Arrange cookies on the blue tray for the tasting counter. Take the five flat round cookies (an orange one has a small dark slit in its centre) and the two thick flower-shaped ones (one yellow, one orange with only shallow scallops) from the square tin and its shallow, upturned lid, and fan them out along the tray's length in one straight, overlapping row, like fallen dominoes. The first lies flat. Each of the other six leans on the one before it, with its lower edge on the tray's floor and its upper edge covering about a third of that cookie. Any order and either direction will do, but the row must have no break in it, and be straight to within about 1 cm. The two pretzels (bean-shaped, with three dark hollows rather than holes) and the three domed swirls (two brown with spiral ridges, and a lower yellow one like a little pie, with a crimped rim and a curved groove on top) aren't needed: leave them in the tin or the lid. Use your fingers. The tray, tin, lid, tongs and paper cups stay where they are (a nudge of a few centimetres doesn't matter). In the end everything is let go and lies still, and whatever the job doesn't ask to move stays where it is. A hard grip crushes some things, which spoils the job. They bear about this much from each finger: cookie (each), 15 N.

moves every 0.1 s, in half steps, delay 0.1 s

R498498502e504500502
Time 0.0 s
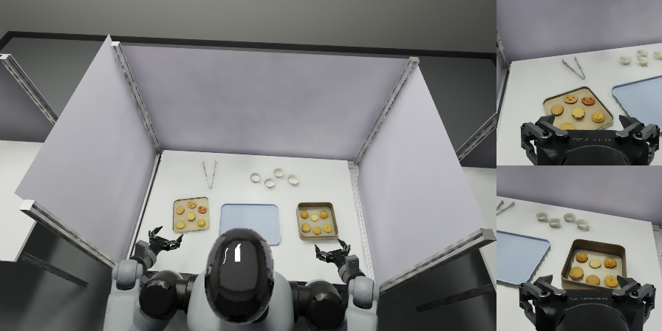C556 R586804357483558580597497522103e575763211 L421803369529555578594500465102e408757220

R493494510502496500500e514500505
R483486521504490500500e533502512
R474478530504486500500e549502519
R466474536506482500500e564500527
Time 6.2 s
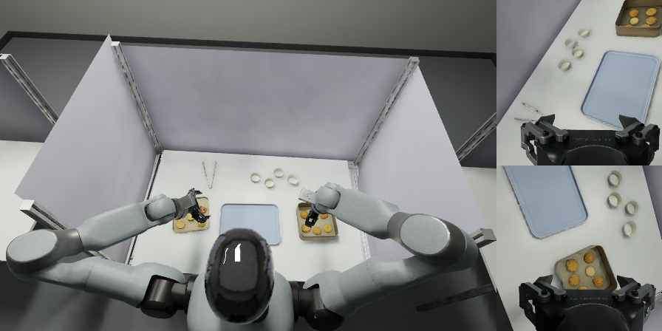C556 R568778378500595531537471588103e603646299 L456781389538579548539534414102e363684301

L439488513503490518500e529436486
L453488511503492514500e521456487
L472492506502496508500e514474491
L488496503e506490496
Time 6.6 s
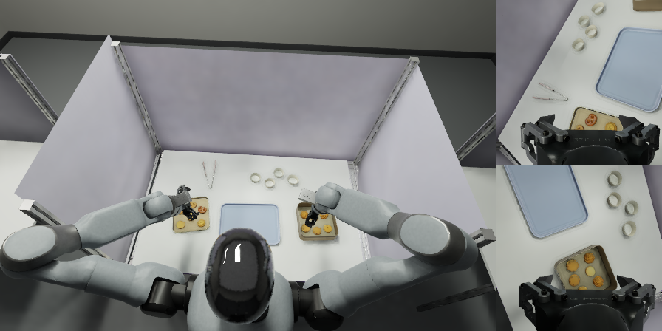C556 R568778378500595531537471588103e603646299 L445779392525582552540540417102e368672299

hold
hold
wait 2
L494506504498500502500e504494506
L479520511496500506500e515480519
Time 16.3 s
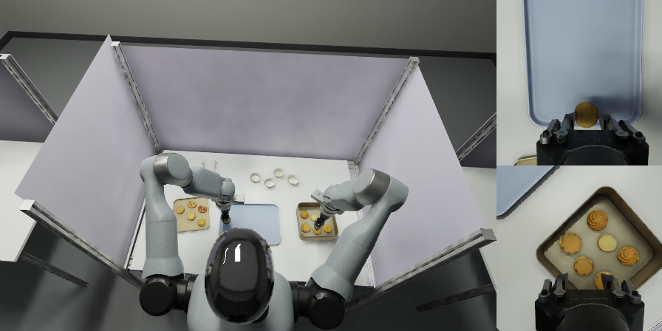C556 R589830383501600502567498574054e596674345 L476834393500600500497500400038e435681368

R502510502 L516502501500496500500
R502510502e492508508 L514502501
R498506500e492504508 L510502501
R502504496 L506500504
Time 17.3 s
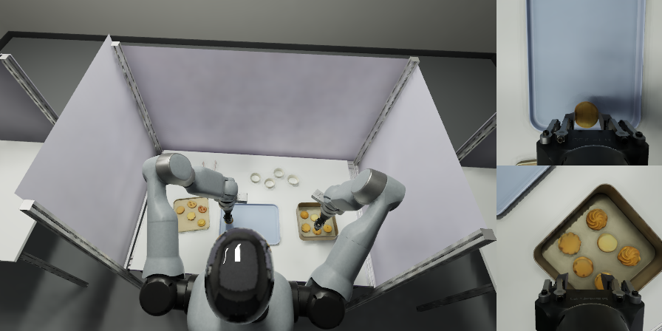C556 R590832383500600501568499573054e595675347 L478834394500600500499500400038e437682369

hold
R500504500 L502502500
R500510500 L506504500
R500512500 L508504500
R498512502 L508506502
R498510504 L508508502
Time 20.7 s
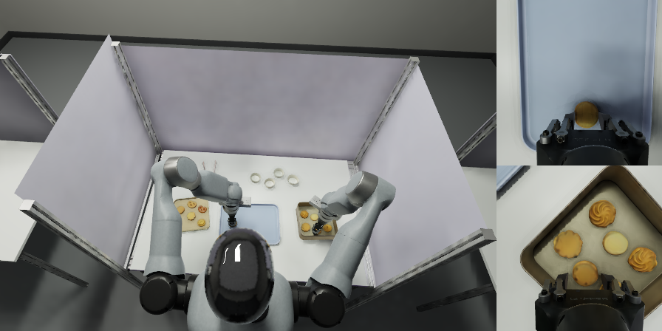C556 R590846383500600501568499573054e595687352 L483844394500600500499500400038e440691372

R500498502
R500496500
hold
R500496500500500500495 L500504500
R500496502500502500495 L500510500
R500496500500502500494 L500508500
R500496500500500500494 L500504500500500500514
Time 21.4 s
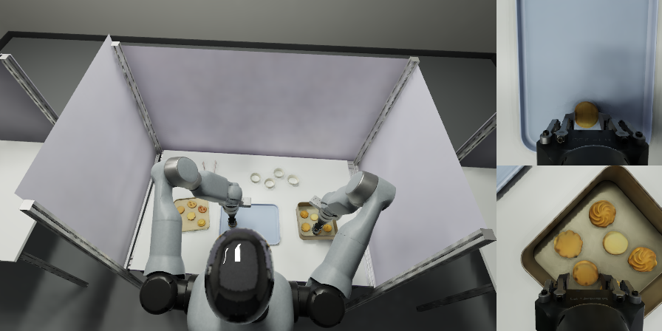C556 R590846383500600501568499573049e595687352 L482845394500600500499500400038e440692372

R500496500500500500494 L500500502500500500513
R500498500500500500494 L500500500500500500509
R500500500498500500494
R500500500500500500494
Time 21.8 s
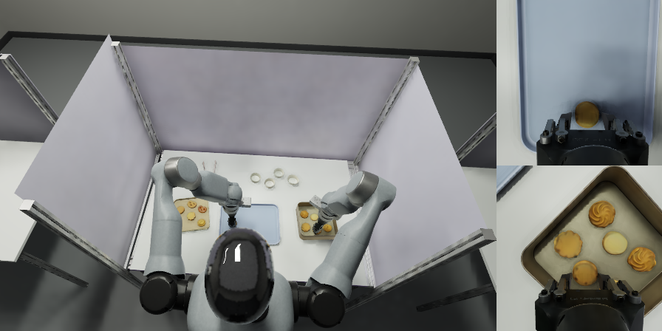C556 R590846383500600501569500573042e595686352 L482845394500600500499500400050e440692372

R500500504500500500494
R498500500500500500495
hold
R500500500500500500507
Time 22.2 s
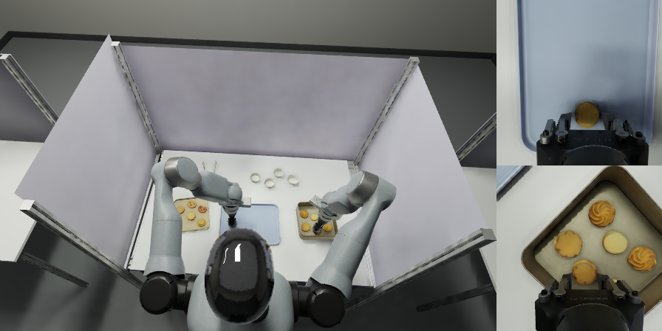C556 R590846383500600501569500573040e595686352 L482845394500600500499500400050e440692372

hold
hold
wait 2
R500472500 L500478500
R500442500 L500456500
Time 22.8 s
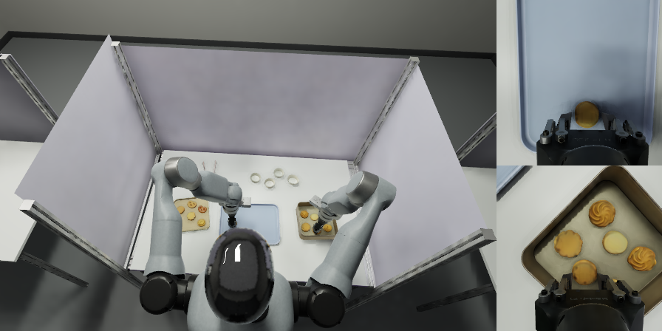C556 R590845383500600500569500573040e595685352 L482844394500600500499500400050e440691372

R498424504 L494450504
R494422502 L490456503
R474444501500496502500 L470474506500502496500
R458466504502490504500 L453488513500506494500
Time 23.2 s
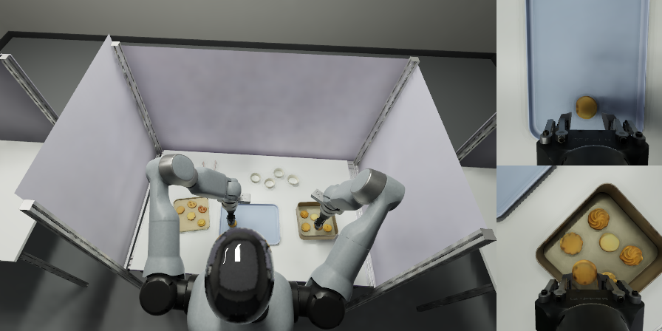C556 R588831384500600501569500573040e594675347 L481836394501600500498500400050e437685370

R438486503502486506500 L435498514500504496500
R426494506502484506500 L437500516500504494500
R426498506502484506500 L439500513498504494500
R426500506502484508500 L439500515498504494500
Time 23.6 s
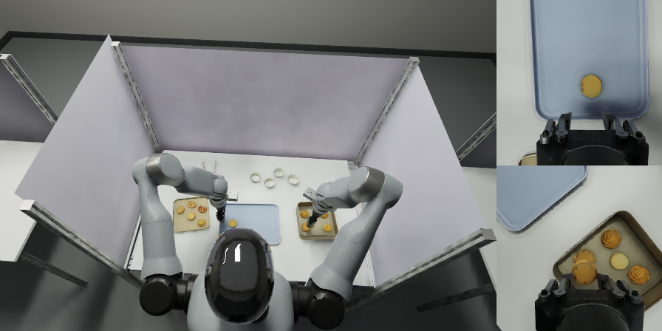C556 R577828385496600502562501579040e591672347 L469835397505600499494500400050e428683368

R426502506502482508500 L441500521500504494500
R424502506502482508500 L435500522502504494500
R424504504502484508500 L437500522502504494500
R424506504502484508500e497516512 L435500520500504494500
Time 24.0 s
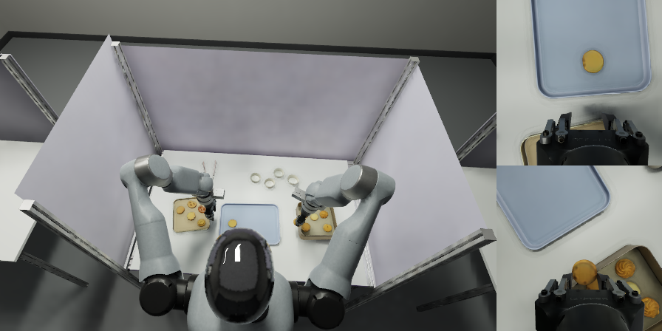C556 R562828386490599503552502585040e587673350 L457836400510600498490499401050e420683366

R424508504502482508500e501520512 L437500522500504494500
R422508506502484508500 L435500524500504494500
R426510508504484508500 L437500524500504494500
R424510510504482508500 L435500524502502494500
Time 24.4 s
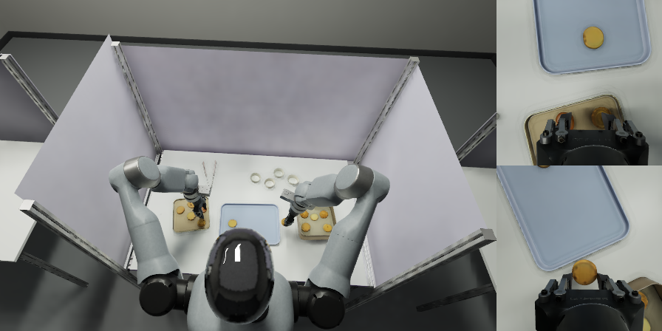C556 R547830387485599503541503591040e586676352 L445836403515599497486499401050e412684363

R426510508502484506500e497530516 L435502522500504494500
R424510508502484508500e503534516 L433504518500504494500
R424510508503486510500 L435502522502504496500
R426510508502484508500 L433502520500504496505
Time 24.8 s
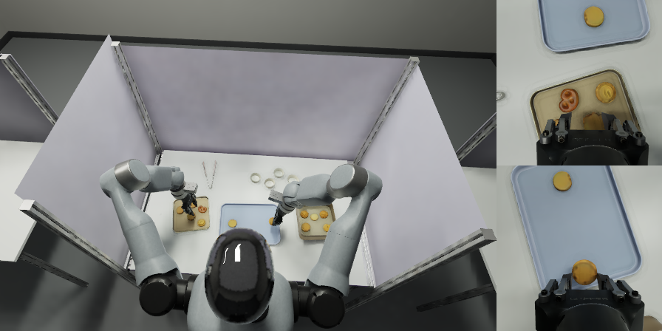C556 R533832389479598503530503595040e583681356 L433836406520598496482500402050e405686361

R422510508504482508500 L435502520500504494505
R424510510504484508500e497540516 L431504522500504494500
R426510508502484508500e505546516 L437506520500504496500
R424510508503486510500 L443506519500502496500
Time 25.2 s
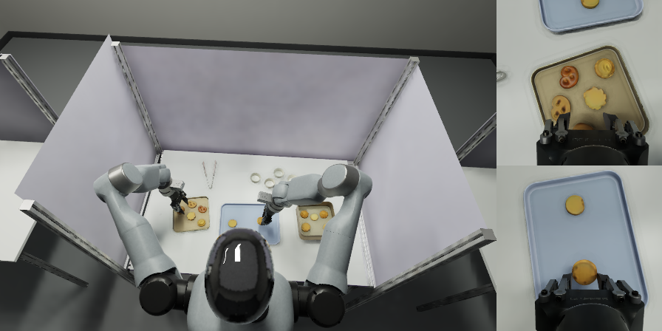C556 R518834390474597503517502598040e579687360 L421837409524597494478500402054e400690360

R432510510502486506500 L451504515500502496500
R454506505502490504500 L465504512
R462504506502492504500e512534505 L480506509
R466504506502492504500e520542505 L490508503
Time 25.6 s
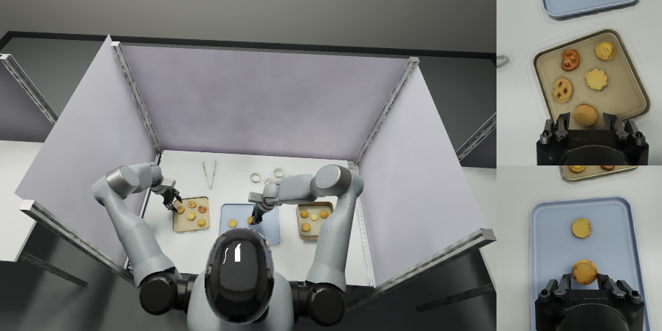C556 R507835391470595502509501600040e576692362 L414838412527596494477500403054e397694359

R462504504500496506500 L492508500
R470502506500496504500 L494506502
R476502503 L496506502
R478502503502496502500e510524501 L496504502
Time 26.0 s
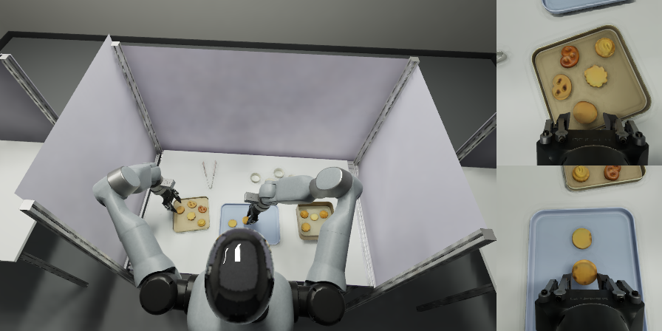C556 R501836392468595501505500600040e578698363 L413839412526596494477500403054e397695360

R482502503e516528501 L496504502
R484502501498498504500 L496502504
R486500503 L496504504
R488502505502498502500 L496504504
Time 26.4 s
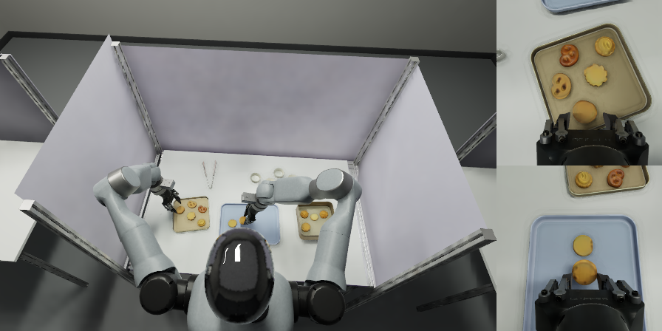C556 R498837392467594501502500600040e578701364 L412840412526596494477500403054e398696360

R486502501 L498502502
R492500500e506514500
R494500500e508514500
hold
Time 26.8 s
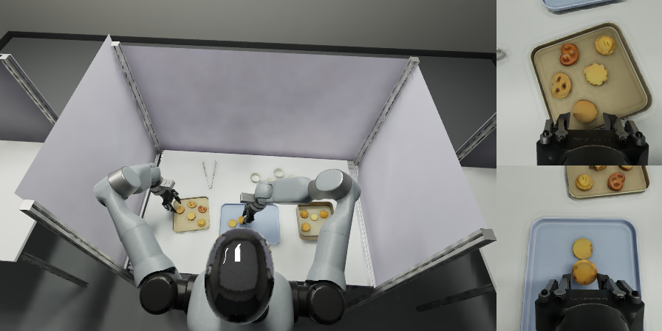C556 R496837392466594501501499600040e578703364 L412840412526596493477500403054e398696360

hold
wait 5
R488508501 L500510500
R480516499 L502516500
R478516495 L504516498
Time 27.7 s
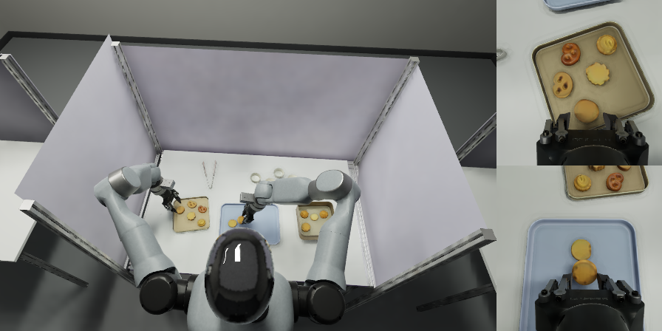C556 R495838393466594501502499600040e578704364 L412841412526596494477500403054e398697360

R484516497 L506512500
R488516501 L506510502
R492516498 L506510500
R492512498e500520502 L506508502
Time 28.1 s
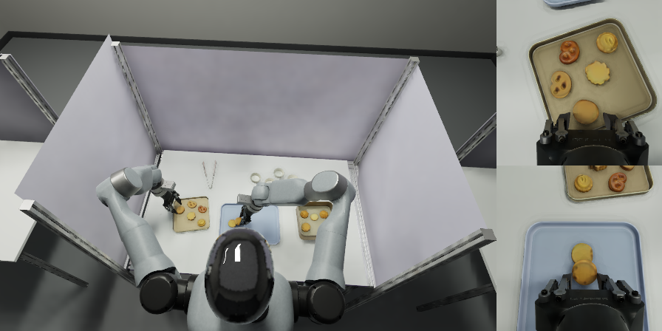C556 R493841393466594501502499600040e576707365 L412844412526596494477500403054e398699361

R494512498e502520502 L506506502
R494512498 L504506502
R496510498 L504506500
R496506498500498500514 L506506500500500500495
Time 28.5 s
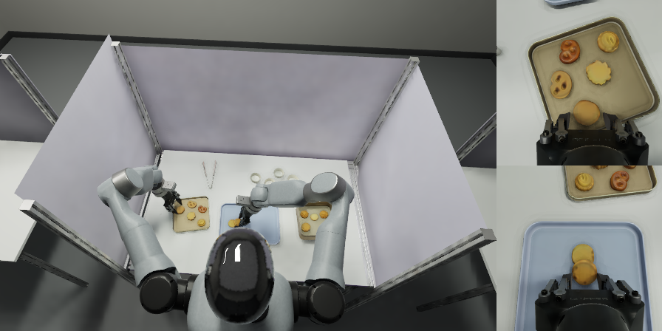C556 R492843392466594501502499600040e576710366 L413845412526596494477500403054e399700361

R496502498500498500513 L506504500500500500495
R498500498500500500509 L504502500500500500494
L504502498500500500494
L504502498500500500494
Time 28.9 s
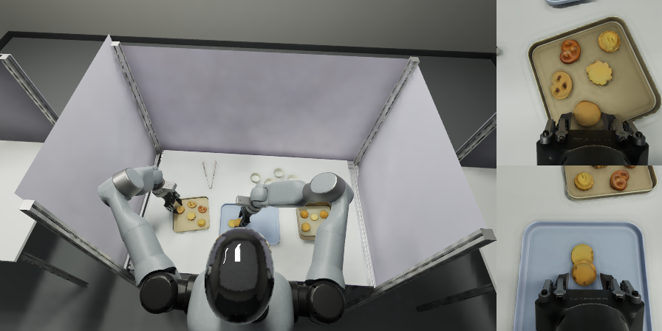C556 R492844393466594501501499600051e575711366 L413846412526596494477501403049e399700361

L504502498498502500494
L502500500500502500494
L500500500500500500495
hold
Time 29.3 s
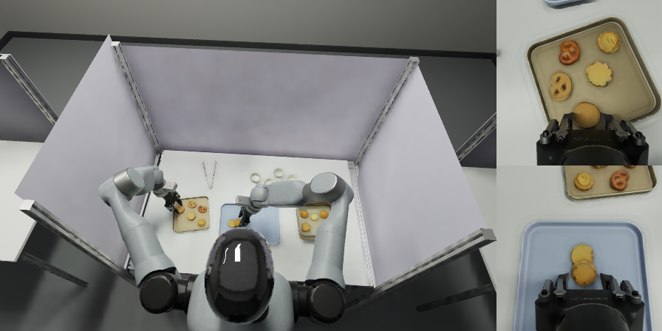C556 R491844393466594501501499600052e575711366 L414846412526596494476500403043e399700362

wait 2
L498500500500500500507
hold
R506474502 L494482500
R512448501 L490462503
R530446506500500498500 L496456502
